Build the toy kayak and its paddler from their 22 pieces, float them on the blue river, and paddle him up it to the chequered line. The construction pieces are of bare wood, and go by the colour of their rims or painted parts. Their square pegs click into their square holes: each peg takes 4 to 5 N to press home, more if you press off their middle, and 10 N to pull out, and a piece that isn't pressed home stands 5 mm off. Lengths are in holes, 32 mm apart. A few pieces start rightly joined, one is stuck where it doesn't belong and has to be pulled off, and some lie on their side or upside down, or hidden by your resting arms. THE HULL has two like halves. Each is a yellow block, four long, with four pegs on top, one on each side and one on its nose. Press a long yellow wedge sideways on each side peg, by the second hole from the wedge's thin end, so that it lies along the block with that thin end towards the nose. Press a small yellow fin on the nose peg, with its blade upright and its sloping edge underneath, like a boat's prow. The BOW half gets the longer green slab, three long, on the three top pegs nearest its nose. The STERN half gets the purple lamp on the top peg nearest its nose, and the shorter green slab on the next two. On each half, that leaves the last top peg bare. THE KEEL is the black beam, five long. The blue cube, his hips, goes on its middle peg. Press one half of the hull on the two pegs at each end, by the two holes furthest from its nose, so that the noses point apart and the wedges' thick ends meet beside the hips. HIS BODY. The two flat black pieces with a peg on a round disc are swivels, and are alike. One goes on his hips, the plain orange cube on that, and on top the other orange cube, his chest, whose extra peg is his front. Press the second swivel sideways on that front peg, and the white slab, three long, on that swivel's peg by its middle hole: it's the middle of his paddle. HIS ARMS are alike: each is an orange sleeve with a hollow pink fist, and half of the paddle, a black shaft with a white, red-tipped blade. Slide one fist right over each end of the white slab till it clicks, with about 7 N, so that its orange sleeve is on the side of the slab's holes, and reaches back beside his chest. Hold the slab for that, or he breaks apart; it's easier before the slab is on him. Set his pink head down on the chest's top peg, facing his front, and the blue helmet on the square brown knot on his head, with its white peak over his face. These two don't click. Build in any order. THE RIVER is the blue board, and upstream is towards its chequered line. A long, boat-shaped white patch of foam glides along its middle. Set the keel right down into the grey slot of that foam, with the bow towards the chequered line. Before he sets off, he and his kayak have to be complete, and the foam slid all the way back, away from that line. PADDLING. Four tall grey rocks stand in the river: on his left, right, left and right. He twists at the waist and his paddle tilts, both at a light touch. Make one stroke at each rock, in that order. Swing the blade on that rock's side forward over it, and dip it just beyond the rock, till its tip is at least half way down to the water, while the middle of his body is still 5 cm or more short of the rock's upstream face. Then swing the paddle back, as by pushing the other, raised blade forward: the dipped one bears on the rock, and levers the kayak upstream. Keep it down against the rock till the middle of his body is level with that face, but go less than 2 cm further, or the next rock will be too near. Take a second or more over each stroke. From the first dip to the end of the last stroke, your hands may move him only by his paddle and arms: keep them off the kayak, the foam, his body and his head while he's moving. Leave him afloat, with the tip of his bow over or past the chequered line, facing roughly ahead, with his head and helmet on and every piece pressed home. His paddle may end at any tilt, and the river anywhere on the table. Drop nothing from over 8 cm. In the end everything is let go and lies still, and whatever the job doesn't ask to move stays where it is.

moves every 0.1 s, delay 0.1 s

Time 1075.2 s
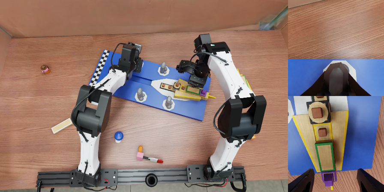C569 R559695343498600505538496593057 L491711382521569569596499472024

L463491488500486504490
L463492488500486504490
L463493487499486504490
L464493487499487504490
L465493487499487504490
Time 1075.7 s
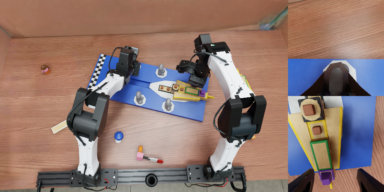C569 R559695343498600505538496593057 L487711377518569570597499476024

L465493487500487504490
L465493486500487504490
L466494485499487504490
L466495485499487504490
L467495485499487504490
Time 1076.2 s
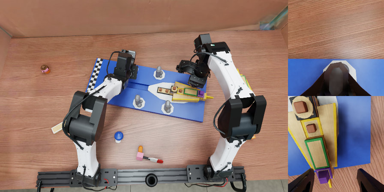C569 R559695343498600505538496593057 L484711373515569570598499480024

L467495484499487504490
L468495484499487504490
L468496483499487504490
L469496483499487504490
L469497482499487504490
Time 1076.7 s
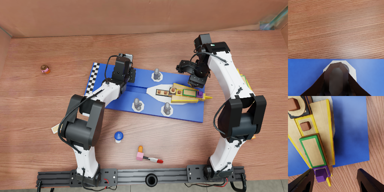C569 R559695343498600505538496593057 L480711368512569571599499485024

L470497482499487504490
L471497482499487504490
L471498481499488504490
L472498481498488504490
L472499480498488504490
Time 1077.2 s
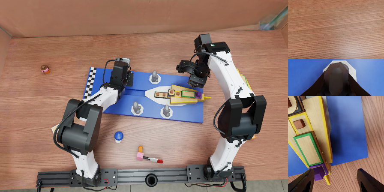C569 R559695343498600505538496593057 L478711363509569571599499489024

L473499480498488504490
L473499479498488504490
L474500479498488504490
L475500479498488504490
L476500478498488504490
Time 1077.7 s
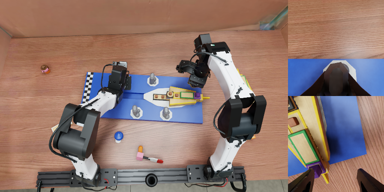C569 R559695343498600505538496593057 L475711358506570571600499494024

L476501478498488504490
L476501477498488504490
L478501482499489504490
L480501486499490504490
L487501491499493502490
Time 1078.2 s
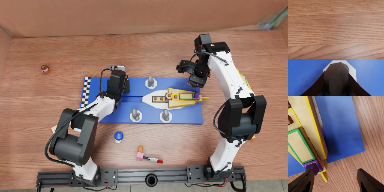C569 R559695343498600505538496593057 L473711354503570572600498498024

L491501492498494501490
L491502492498495501490
L493501494498495501490
L496501496498496501490
L498501499499497500490
L500500501499498500490
L502501502499499500490
L502501503
L501501503
L501501503
L501501503
L502501503
L502501503
L501501503
L501501503
L501501503
R514495499499507500500 L502501503499499500525
R528490498499513500500 L501501503499499500525
R530489499500514500500 L501499503499499499517
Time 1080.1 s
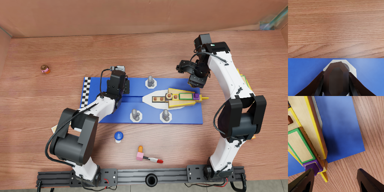C569 R562695343499600503542498591057 L472714353502572569600499498048

R539487501501519500500 L502491505
R541485501502521500500 L503490506
R535484502502518500500 L503489506
R537484504503519500500 L503489506
R540485504503521500500 L503489506
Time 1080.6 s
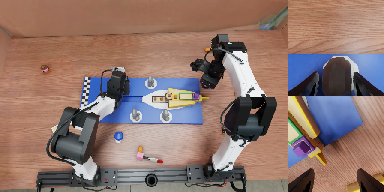C569 R576693342499600501560500580057 L472715353502572569600499498048

R535487503503519500500 L503489506
R538490502502520500500 L504476510504499498500
R540493501502521500500 L505462514507499497500
R535493502502518500500 L505460514508499497500
R538495501501519500500 L504454510507499497500
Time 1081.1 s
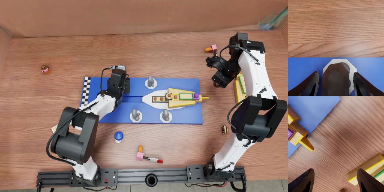C569 R589692341499600501576500565057 L473711355502572570600499498048

R540495501501520500500 L503450507506499497500
R535496501501518499500 L502454506506499497500
R539497500501520499500 L505449507509500497500
R541498500501521499500 L507448506509500497500
R537498501501519499500 L506453506508500497500
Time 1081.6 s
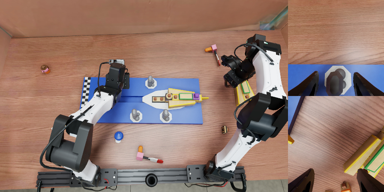C569 R604694341499600501589501546057 L473698356503570571600498498048

R540500499501520499500 L508449507509500496500
R542501499501521499500 L509447505509501497500
R537500499501518499500 L509452504509501497500
R539504498500519499500 L507461503508501497500
R540507499500520499500 L505473501506500498500
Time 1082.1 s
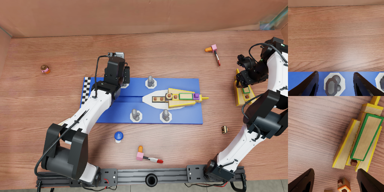C569 R618698340498600500597501525057 L475687358505566575600497497048

R537507499501519499500 L504481500504500498500
R530503496501515499500 L500494499501499499500
R522496496501510498500 L496505498499498500500
R518492498502507498500 L493512497498498500500
R516492498502506498500 L493515496497498500500
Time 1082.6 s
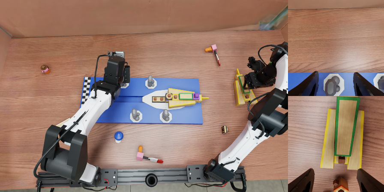C569 R626700338498600499599502513057 L475688358505566575600497497048

R512500500502505498500 L495515496497498501500
R508505502501504498500 L495511497
R505509502501504498500 L495507498
R503511499499503499500 L495506498
R503511497498503500500 L495506498
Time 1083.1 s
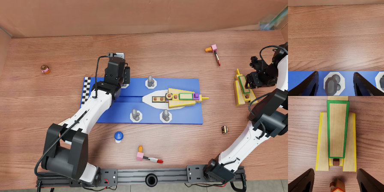C569 R627702339499600501599501511057 L475689357504567574600497497048

R503510498499503500500 L495506498
R502511498499503500500 L495506498
R501512498499503500500 L495506498
R501509498 L496505498
R501506498 L496503499
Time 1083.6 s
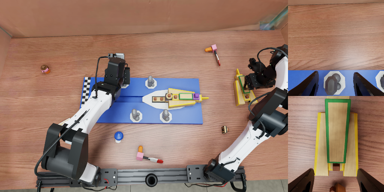C569 R627705339499600501599501511057 L475691357504568573600497497048

R501503499 L496501500
R502503499 L497501500
R502503499 L497501500
R502502499 L497501500
R502502499 L497500500
R502502499 L497500500
R502502499 L497500500
R502502499 L497500500
R502502499 L497500501
R502502499 L498500501
R502502499
R502501499
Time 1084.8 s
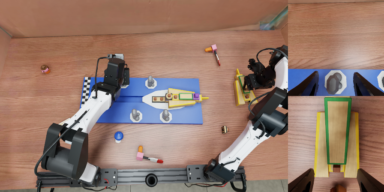C569 R627706339499600501599501510057 L474691357503568573600497498048

R501501499
hold
hold
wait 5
R501507501
R501512502
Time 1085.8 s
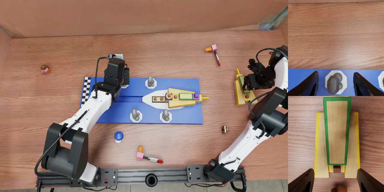C569 R628707340499600501600501509057 L474691357503568573600497499048

R500515501
R499513500
R499511500
R499509501
R499509500
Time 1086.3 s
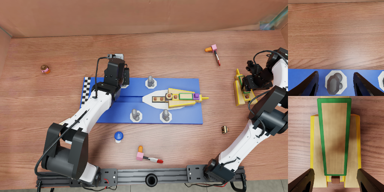C569 R628712340499600501600501509057 L474691357503568573600497499048

R498510500500500500500
R498510500
R498507499
R498504500
R498502500
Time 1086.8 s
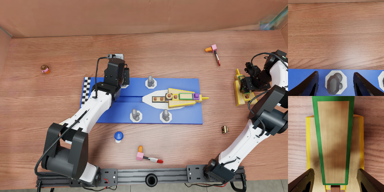C569 R628715340499600501600501508057 L474691357503568573600497499048

hold
hold
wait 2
R499500501500500500460
R499500501500500500460
R499500501500500500480
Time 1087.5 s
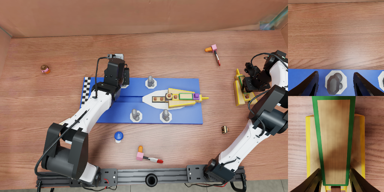C569 R628715340500600501600500508031 L474691357503568573600497499048

R499501500500499500487
R499501500500499500487
R499501500500500500487
R499481500
R499461500
R491446493501496499490
R487437493506493497490
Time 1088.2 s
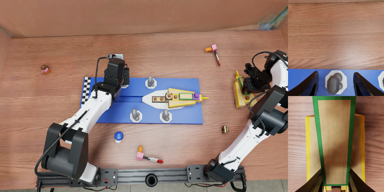C569 R625710336496600495600504508031 L474691357503568573600497499048

R474434480507488496490
R464432470508484496490
R463444468506483497490
R466458470505483498490
R469469472504485499490
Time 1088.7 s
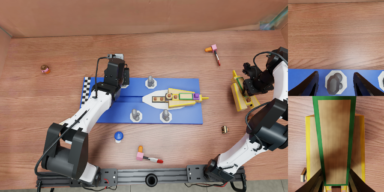C569 R612692324498600498597502524031 L474691357503568573600497499048

R477476479503488499490
R476476479504488499490
R473477477504487499490
R468476473504485499490
R475477480505488498490
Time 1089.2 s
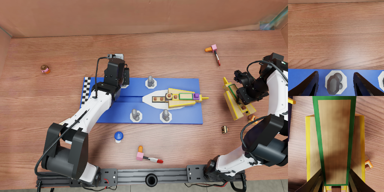C569 R602689315498600497593503536031 L474691357503568573600497499048

R475480480505488499490
R472483477504487499490
R466483473503485499490
R473483479504488499490
R474485480504488499490
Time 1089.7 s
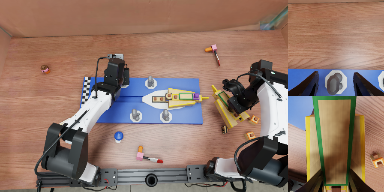C569 R590685306499600498587502549031 L474691357503568573600497499048

R471489478503487500490
R465490474502485500490
R473489481503488500490
R472491482504488500490
R469494481503487500490
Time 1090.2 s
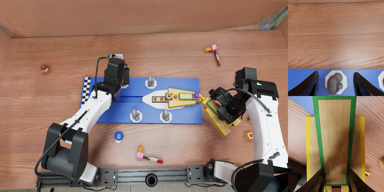C569 R577684298500600498576501565031 L474691357503568573600497499048

R463496477503486500490
R473495483503491501490
R472497484503491501490
R468500484502490501490
R461502482502487501490
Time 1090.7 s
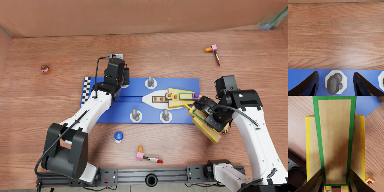C569 R564685291500600498563501577031 L474691357503568573600497499048

R472500486502492501490
R472502489503493502490
R468506491503491502490
R462509490503488502490
R472505492502492502490
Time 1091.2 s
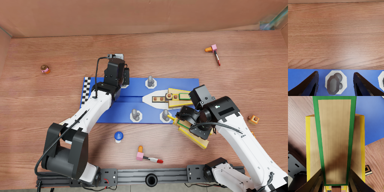C569 R549689285501600499546500589031 L474691357503568573600497499048

R474510493501493502490
R471515494501492502490
R466520492500489501490
R475514493500493501490
R477516494500494501490
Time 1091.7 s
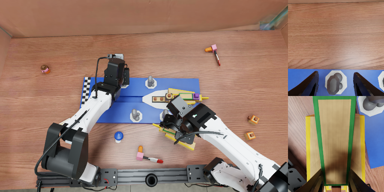C569 R537697283501600499533500594031 L474691357503568573600497499048

R476520496501493502490
R474524495500491502490
R482518495499493501490
R490516496499496501490
R494515498
